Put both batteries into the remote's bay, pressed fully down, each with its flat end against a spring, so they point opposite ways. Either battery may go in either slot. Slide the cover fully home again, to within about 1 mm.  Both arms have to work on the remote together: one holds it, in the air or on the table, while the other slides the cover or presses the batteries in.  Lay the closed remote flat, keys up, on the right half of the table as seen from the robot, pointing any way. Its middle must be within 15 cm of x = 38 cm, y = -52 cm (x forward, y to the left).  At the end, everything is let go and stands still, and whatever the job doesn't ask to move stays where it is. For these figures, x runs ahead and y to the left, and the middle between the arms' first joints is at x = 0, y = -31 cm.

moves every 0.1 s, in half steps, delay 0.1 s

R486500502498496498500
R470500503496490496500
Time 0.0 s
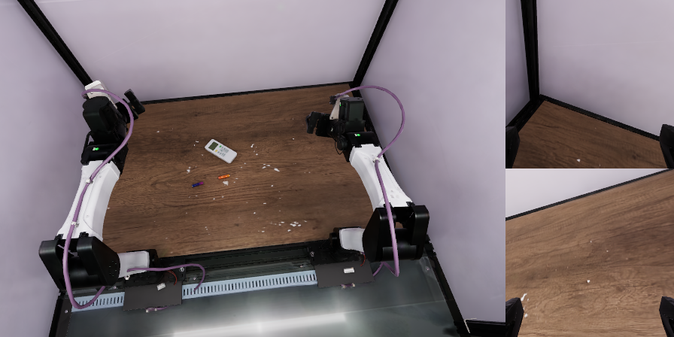C562 R555677390481561577597526504097 L396644387468523592591480537095

R441500507493482491500
R418496511491474487500
R420486515493474487500
R422486515496474485493
R426492512494474483493
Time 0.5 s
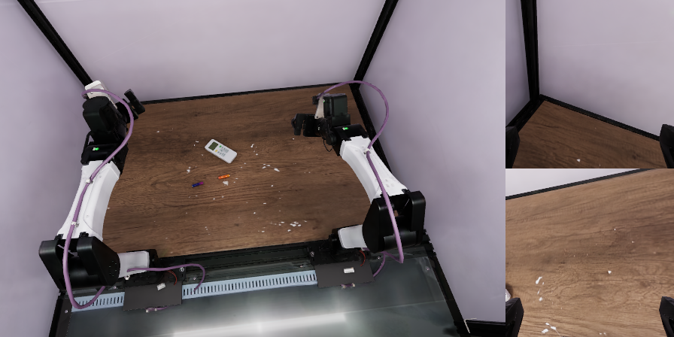C562 R542680391472567569596524516096 L396644387468524592591480537095

R424498511494474481495
R420502511494472481495
R418506509494472481495
R422508509496474481500
R421512507496472481500
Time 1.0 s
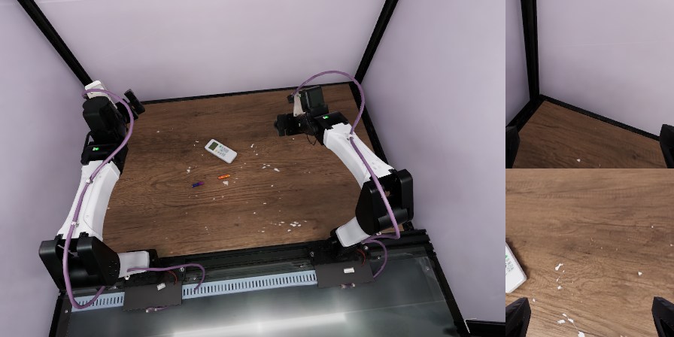C562 R525682392466574558593517533086 L396644387468524592591480537095

R421514505496472481500
R421514507496472481500
R419518505498472482500
R419524503498472484500
R419528501498472484500
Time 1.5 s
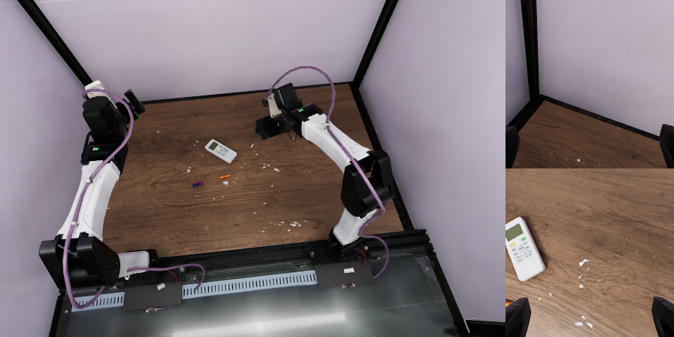C562 R508688392462580547586512550086 L396644387468524592591480537095

R419530501498472484500
R419530501498470484500
R422530499498470484500
R424534497500470484500
R424538495500470484500
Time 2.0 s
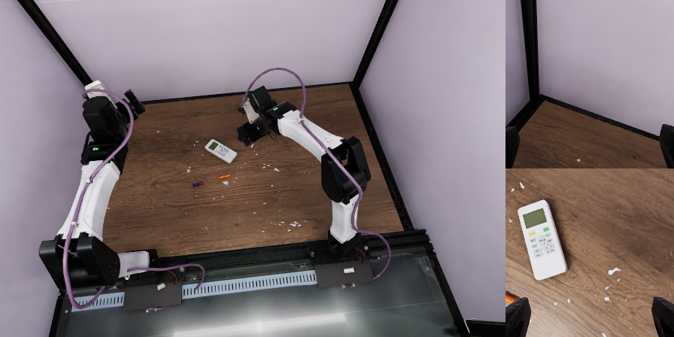C562 R492696391462585536576507564086 L396644387468524592591480537095

R423540491498470484500
R428538492500472484500
R438534493500476486500
R453528493499480488500
R464518496501484490500
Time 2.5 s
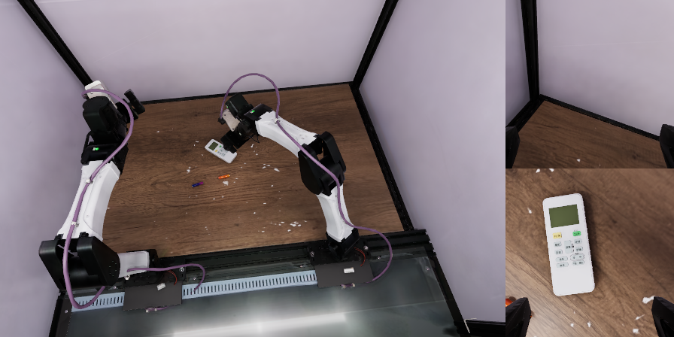C562 R478706389463589526564504577086 L396644387468524592591480537095

R470512499501486492500
R476508499503488492500
R478506499503490494500
R480506498503492494500
R482504498503492494500
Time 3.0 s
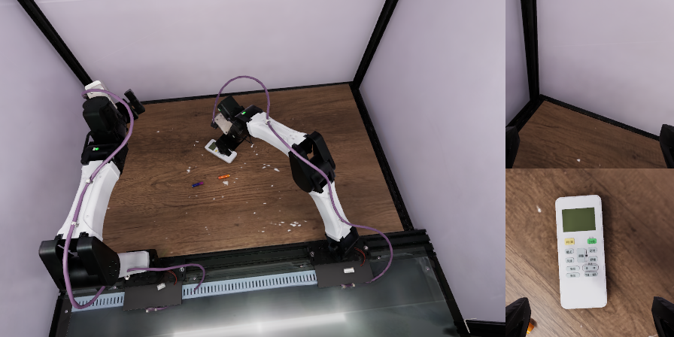C562 R473710388464591523558503581086 L396644387468524592591480537095

R482504500503492494500
R482504500502492496500
R484504500502494496500
R490500501502496496500
R492496501
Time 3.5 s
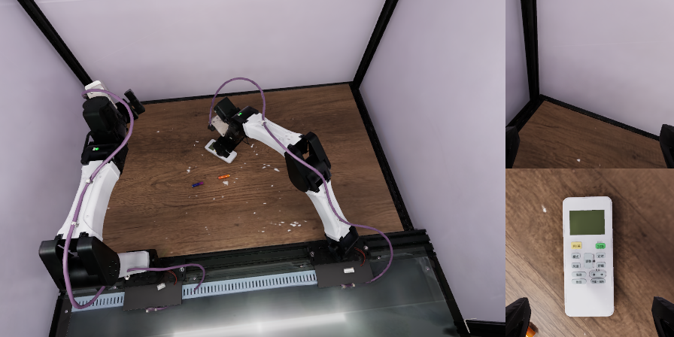C562 R470712388465591521556502583086 L396644387468524592591480537095

R494492501
R494492501
R494492503
R494494501
hold
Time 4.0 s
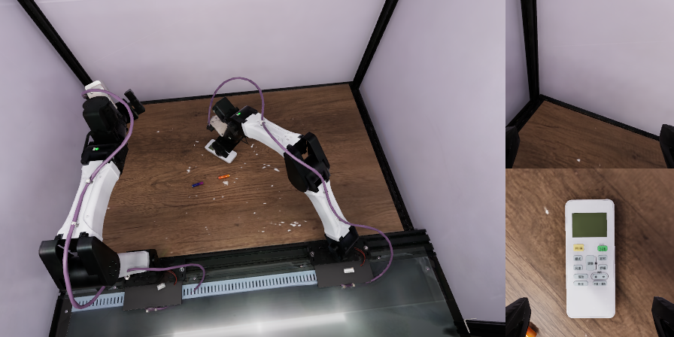C562 R469711388465591522555501584086 L396644387468524592591480537095

hold
R504504500
hold
hold
hold
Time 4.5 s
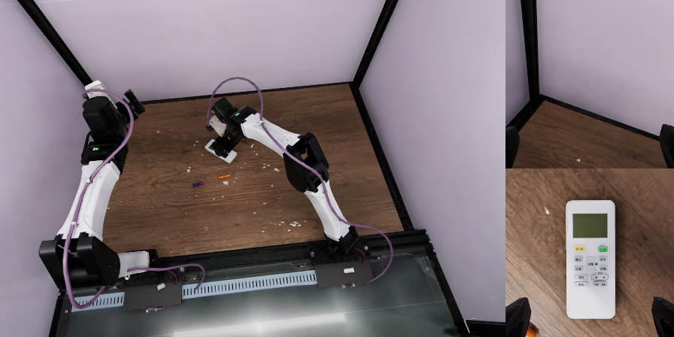C562 R469711387466591522554500584086 L396644387468524592591480537095

R495526506
R491546507
R487558511502502502500
R485560512502502504486
R483552510502502504486
R481540512504500504491
R483532510
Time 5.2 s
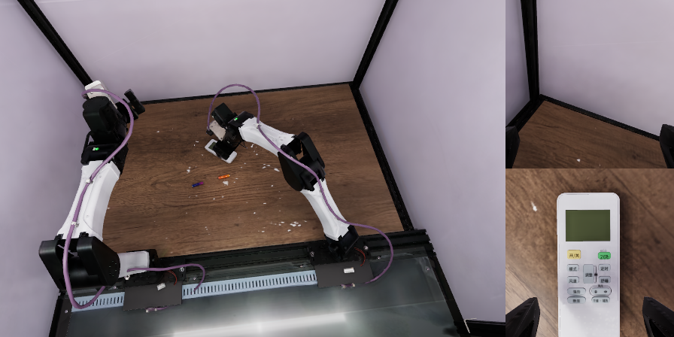C562 R468720389467592521555500584073 L396644387468524592591480537095

R483526508
R483520508
R485514506
R485512506
R485510508504502504500
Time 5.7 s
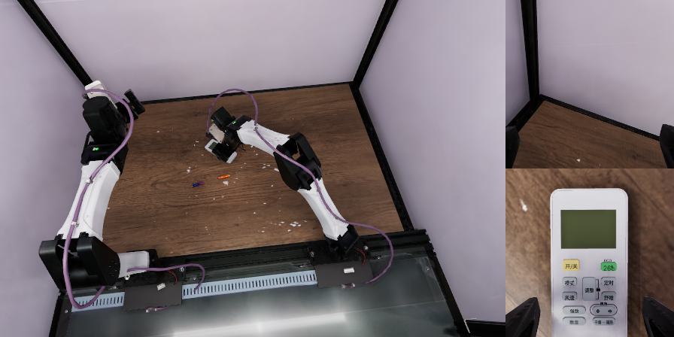C562 R467725389467592521554500584072 L396644387468524592591480537095

R485508510503502506500
R485506510503502506500
R487500511503502506500
R487494509503502506500
R487492509503502506500
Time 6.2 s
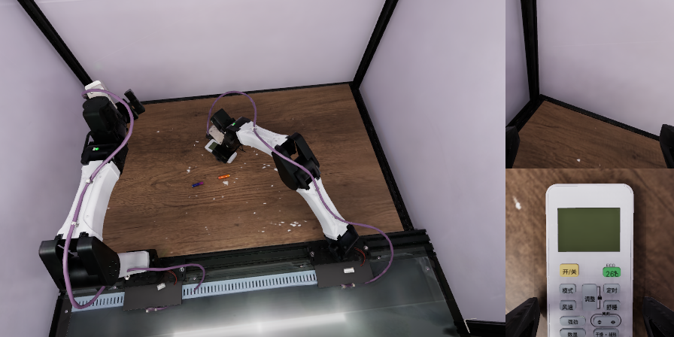C562 R466728390467592521554500584072 L396644387468524592591480537095

R487492509503502506500
R487492509503502506500
R489492507503502506500
R491494505
R494498501
hold
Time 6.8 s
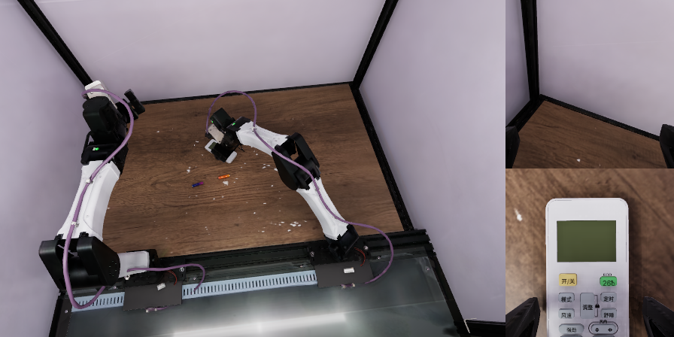C562 R465727391465591523555500584072 L396644387468524592591480537095

hold
hold
R502502496
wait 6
R502502498498500498460
R502502498498500498460
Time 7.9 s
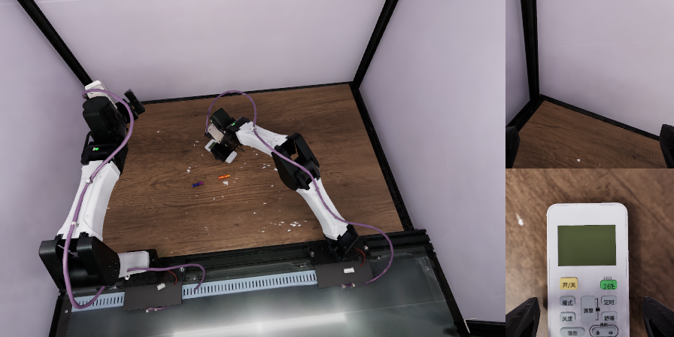C562 R464727391465591523555500583065 L396644387468524592591480536095

R502502498498500498460
R502502498498500498460
R502502498500500498460
R502502498500500498460
R502482498
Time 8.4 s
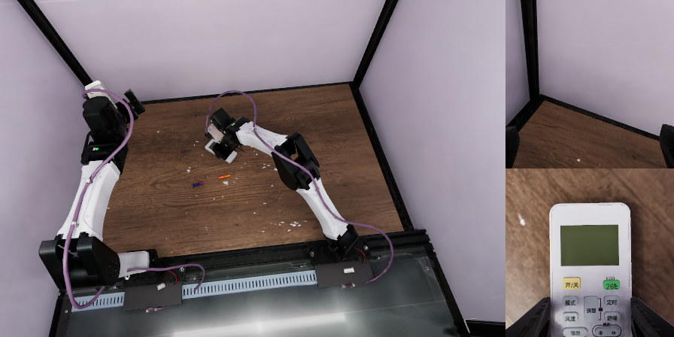C562 R464727391464591523555501584053 L396644387468524592591480536095

R502464498
R502434498500498500490
R500406502504496502490
R495396506507494507490
R495400507515484514490 L508506501502504496500
R497406506522474521490 L516510502503508490500
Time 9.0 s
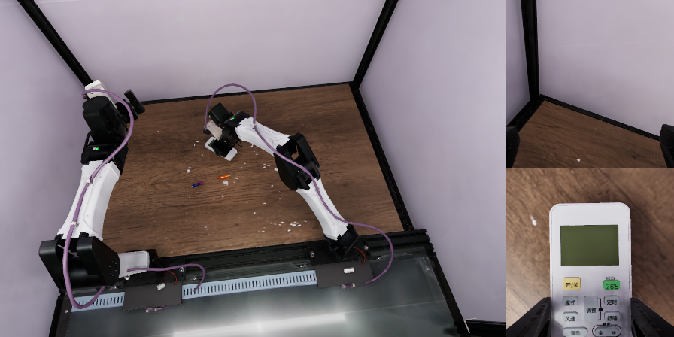C562 R465721390466592521554501584053 L396644387468524592591480537095

R497406508531464528490 L534522506508518479500
R493402511540458537490 L549522510516526468500
R487398525548458542490 L563524509519532460500
R486398533551458544490 L572514508523534454500
R484398534555458545490 L576502505526536453494
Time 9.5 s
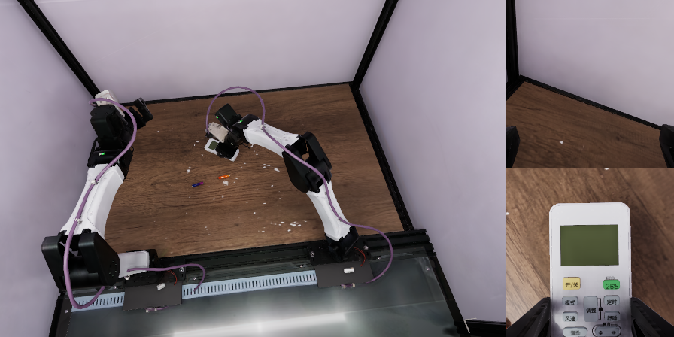C562 R467716386455587521538497593053 L402655388481529594591468528095

R483398528558456543490 L576494503526538451494
R485396522562456541490 L581492497524540450491
R488392521564456541490 L583490495524540450494
R490390519566458542490 L582492491520540450500
R494390517568458540490 L584494487518542450500
